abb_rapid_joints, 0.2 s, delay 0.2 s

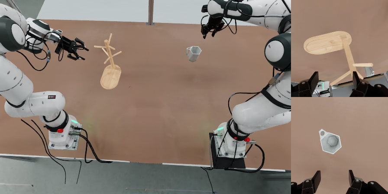R joints 4 8 10 -109 -2 114 -1, 566 -380 275, -3 -2 -100, 30 -96 1, 58. L joints 11 5 1 -136 -52 110 -25, 444 434 189, -7 -78 -62, 95 -25 20, 68. Camera -296 -1 1087, 44 2 -90, 5 -100 0
T_ROB_R: MoveAbsJ [4.4,7.8,10.3,-108.8,-1.6,114.5,-0.8], vmax, fine, tool0;
T_ROB_R: g_MoveTo 58.5;
T_ROB_L: MoveAbsJ [10.7,5.0,0.7,-135.8,-52.0,109.9,-25.3], vmax, fine, tool0;
T_ROB_L: g_MoveTo 68.4;

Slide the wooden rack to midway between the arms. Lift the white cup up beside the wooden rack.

T_ROB_R: MoveAbsJ [6.2,11.8,11.5,-109.5,-4.4,120.5,-1.3], vmax, fine, tool0;
T_ROB_R: g_MoveTo 53.2;
T_ROB_L: MoveAbsJ [10.8,13.2,0.3,-138.4,-66.9,113.2,-23.1], vmax, fine, tool0;
T_ROB_L: g_MoveTo 68.3;
